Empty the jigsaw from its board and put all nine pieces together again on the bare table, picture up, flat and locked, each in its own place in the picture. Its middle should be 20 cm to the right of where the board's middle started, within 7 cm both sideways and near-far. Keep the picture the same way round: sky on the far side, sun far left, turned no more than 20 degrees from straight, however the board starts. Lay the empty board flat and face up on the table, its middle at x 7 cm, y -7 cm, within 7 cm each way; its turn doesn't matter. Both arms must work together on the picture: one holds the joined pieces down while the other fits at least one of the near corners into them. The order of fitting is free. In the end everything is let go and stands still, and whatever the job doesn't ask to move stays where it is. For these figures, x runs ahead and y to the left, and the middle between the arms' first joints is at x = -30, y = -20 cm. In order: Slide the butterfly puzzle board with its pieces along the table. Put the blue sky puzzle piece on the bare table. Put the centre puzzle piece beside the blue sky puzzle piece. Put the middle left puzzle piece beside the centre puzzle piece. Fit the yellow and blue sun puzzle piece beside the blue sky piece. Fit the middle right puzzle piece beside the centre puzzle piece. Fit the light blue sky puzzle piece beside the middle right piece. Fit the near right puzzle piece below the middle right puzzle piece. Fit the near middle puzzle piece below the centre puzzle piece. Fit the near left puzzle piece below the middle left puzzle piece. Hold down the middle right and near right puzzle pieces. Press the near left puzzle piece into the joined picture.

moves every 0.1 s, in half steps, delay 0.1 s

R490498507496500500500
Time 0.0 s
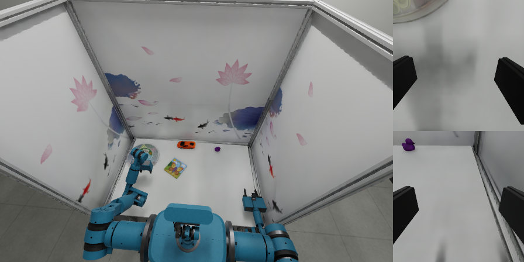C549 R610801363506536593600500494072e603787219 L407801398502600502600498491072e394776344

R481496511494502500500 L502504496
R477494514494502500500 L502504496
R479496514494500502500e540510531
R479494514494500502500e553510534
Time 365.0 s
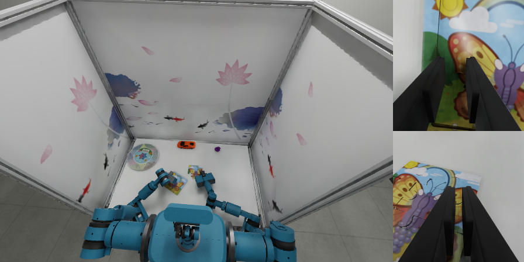C549 R518815408477550583596500527005e602787308 L456819390512597523589500455018e403788329

L505488508500500500525
L502494504500500500513
hold
hold
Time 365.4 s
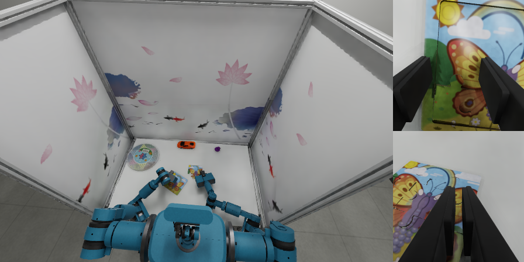C549 R518815408477550583596500527005e602787308 L457818391512596523589500454043e404787330

hold
L500502500500500500473
L500502498500500500473
L500502496500500500485
L500504496
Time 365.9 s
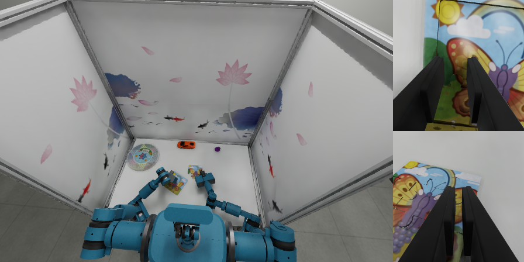C549 R518815408477550583596500527005e602787308 L457818391512597523589500454018e404787330

hold
hold
L500504498
L498506498
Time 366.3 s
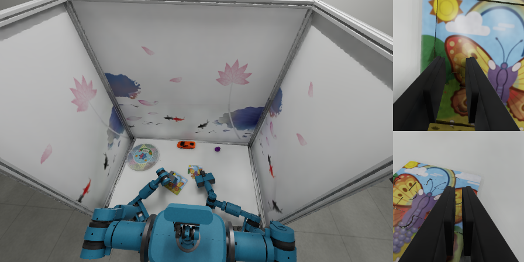C549 R518815408477550583596500527005e602787308 L457819390512597523589500454017e404787329

L498504498
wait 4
L500502500
L498504500
hold
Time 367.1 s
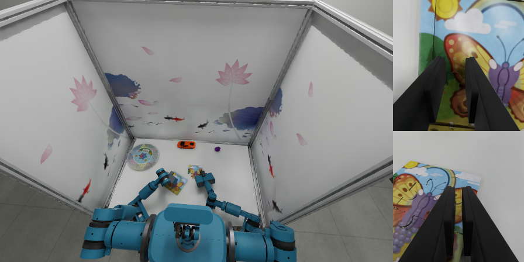C549 R518815408477550583596500527005e602787308 L457820390512597523589499454017e403788329

L498504500
L500504500
hold
L500502500
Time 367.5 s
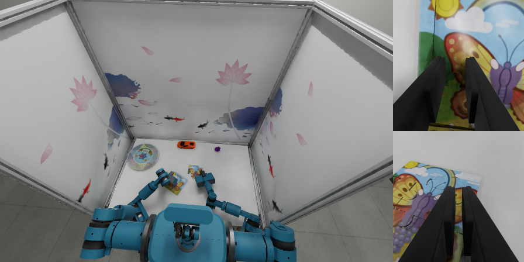C549 R518815408477550583596500527005e602787308 L457820390513596523589499454017e403788328

L500504500
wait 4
L500500498
L502498498
L504494500
L502492502
L500496502
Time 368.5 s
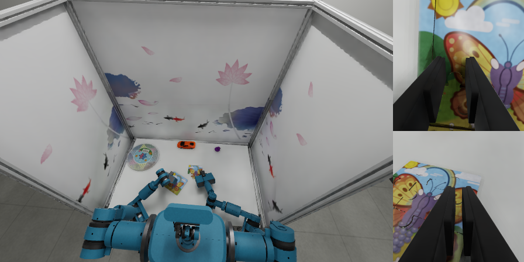C549 R518815408477550583596500527005e602787308 L457820390512596523589500454017e403788328

L498500500
L498502498
hold
L498502500
L498504500
hold
L500502500
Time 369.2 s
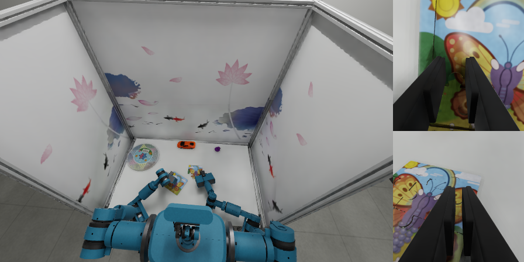C549 R518815408477550583596500527005e602787308 L457820390512596523589500454017e403788328

L500504500
hold
hold
hold
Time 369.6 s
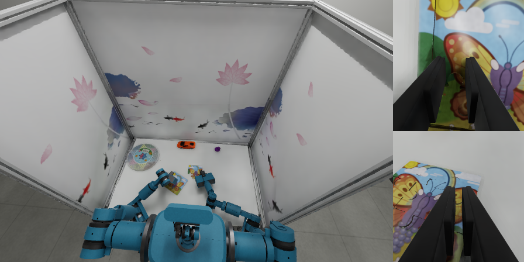C549 R518815408477550583596500527005e602787308 L457820390513596524589500454017e403788328

hold
L500498498
L502498500
L504496500
L502492500
L500494500
L500500500
L498502498
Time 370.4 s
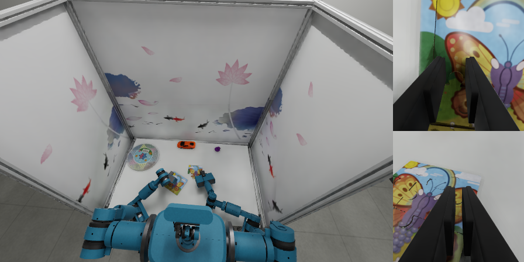C549 R518815408477550583596500527005e602787308 L457820390512596523589500454017e403788329

hold
L498502500
L498504500
hold
L500504500
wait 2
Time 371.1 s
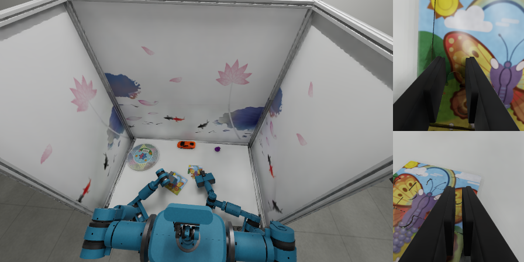C549 R518815408477550583596500527005e602787308 L457820390513596523589500454017e403788328

hold
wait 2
L500502500500500500490
L500502500500500500490
L498500498
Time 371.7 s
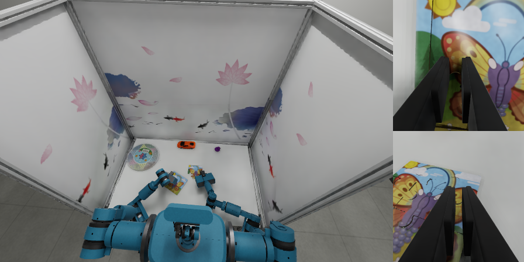C549 R518815408477550583596500527005e602787308 L457820390513596523589499454010e403788328

hold
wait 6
L500500500500500500510
L500500500500500500510
hold
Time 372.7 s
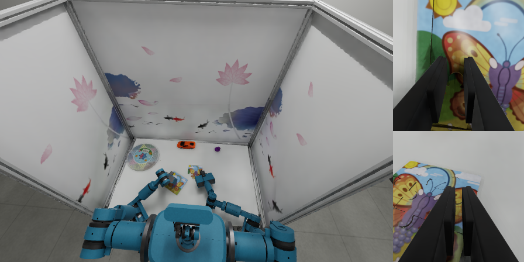C549 R518815408477550583596500527005e602787308 L457820390513596524589499454019e403788328

hold
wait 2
L504494502
L506488504
L506488506500500500524
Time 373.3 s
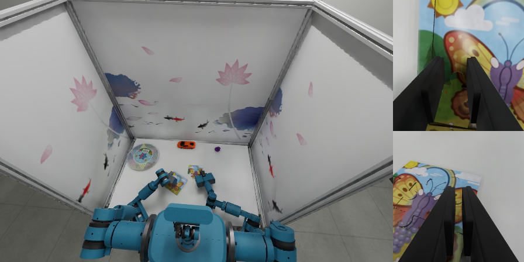C549 R518815408477550583596500527005e602787308 L457819390512596523589500454025e403788329

L505490508500500500524
L502494504500500500512
hold
hold
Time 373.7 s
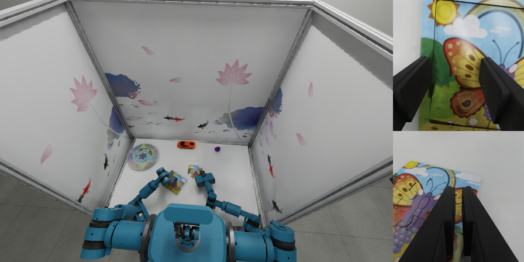C549 R518815408477550583596500527005e602787308 L457818391512597523589500454043e403787330

hold
L500500500500510500473
L500502498500518500473
L498502498500510500485
L498502500
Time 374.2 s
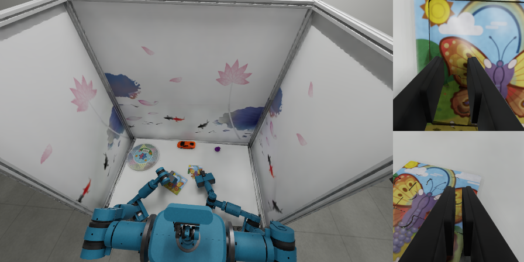C549 R518815408477550583596500527005e602787308 L458818390514597522585500448019e402787331

L498504500
L498504498
L498504498
hold
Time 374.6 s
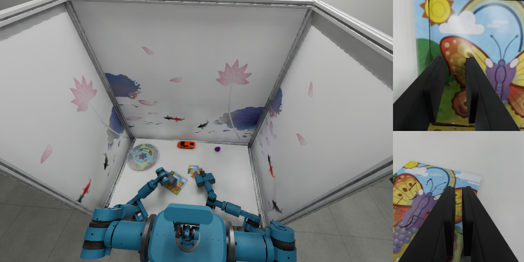C549 R518815408477550583596500527005e602787308 L458819390514597522585500447017e402787330

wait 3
L500502498
L500504498
L500504498
hold
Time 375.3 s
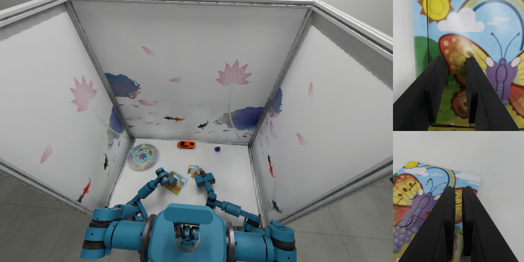C549 R518815408477550583596500527005e602787308 L457820390514597522585499447017e401787330

L500504498
L498504498
L498504500
L498504500
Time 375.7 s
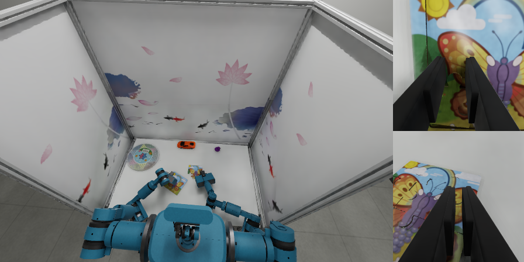C549 R518815408477550583596500527005e602787308 L457820390514597522585499447017e401787330

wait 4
L502500500
L504498500
L502494500
L502492502
L500496500
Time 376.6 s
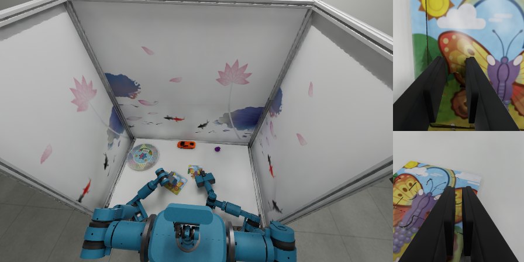C549 R518815408477550583596500527005e602787308 L457820390514597522585500447017e401787330

L498502498
L498504498
L498502500
L498502500
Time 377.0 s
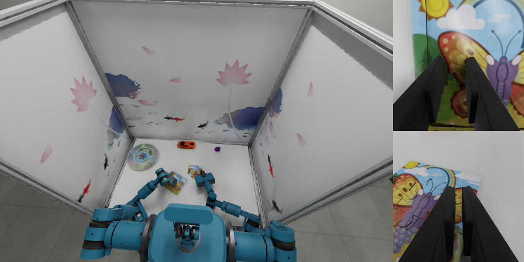C549 R518815408477550583596500527005e602787308 L457820390514597522585500447017e401787330

L498504500
L498504500
hold
L500504500
hold
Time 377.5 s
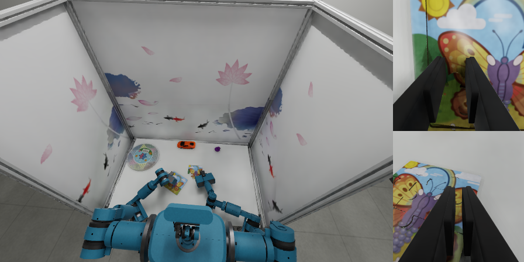C549 R518815408477550583596500527005e602787308 L457820390514596522585500447017e401787329

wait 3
L500500498
L502498500
L504496502
L504494502
L500496500
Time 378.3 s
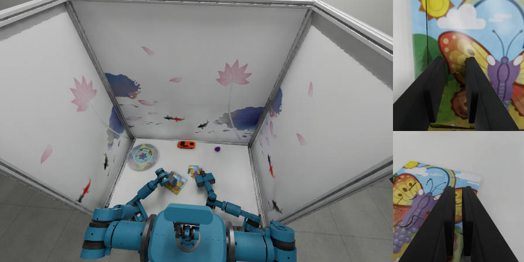C549 R518815408477550583596500527005e602787308 L457820390514597522585500447017e401787330

L498500500
L498502500
L498504498
L498504498
hold
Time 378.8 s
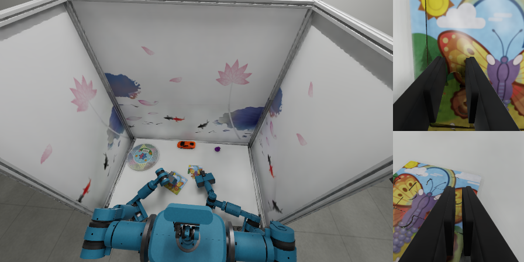C549 R518815408477550583596500527005e602787308 L457820390514597522585500447017e401787330

L500502500
L500504500
hold
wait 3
L500502500500500500490
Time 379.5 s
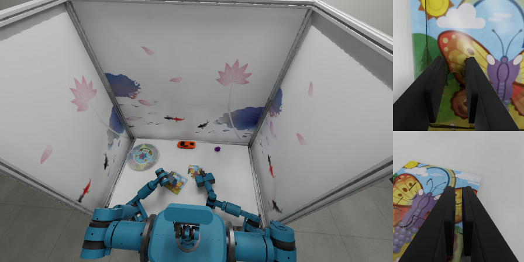C549 R518815408477550583596500527005e602787308 L457820390514596522585500447017e401787329

L500500500500500500490
L500500498
hold
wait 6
L500500500500500500509
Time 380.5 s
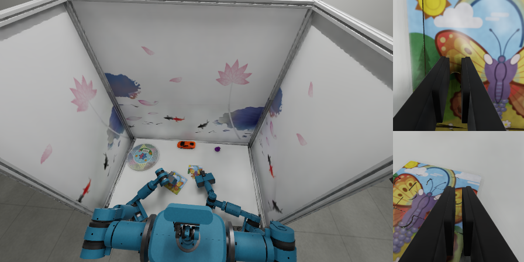C549 R518815408477550583596500527005e602787308 L457820390514596522585500447010e401787329

L500500500500500500509
L500500500500500500505
hold
hold
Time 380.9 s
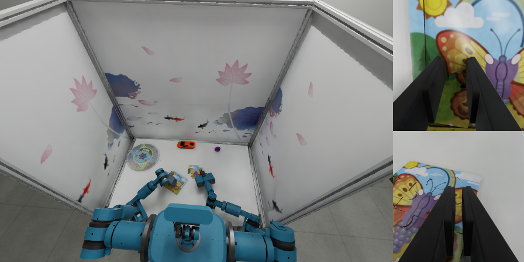C549 R518815408477550583596500527005e602787308 L457820390514596522585500447018e401787330

hold
L502494502
L506488504
L506488506500500500525
L505490508500500500525
L502494506500500500513
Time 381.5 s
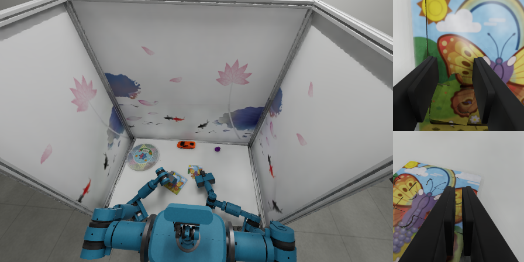C549 R518815408477550583596500527005e602787308 L458818391514597522585500447043e402787331

hold
hold
hold
L500500498500508500472
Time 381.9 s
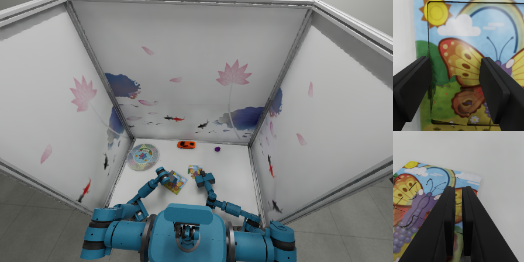C549 R518815408477550583596500527005e602787308 L458818391514597522584500446037e402786332

L500502496500514500472
L498502498500508500484
L498504500
L498504500
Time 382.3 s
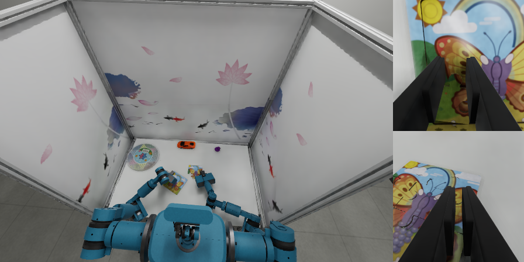C549 R518815408477550583596500527005e602787308 L458818391515597521581500442017e401786332

L498504498
L498504498
hold
hold
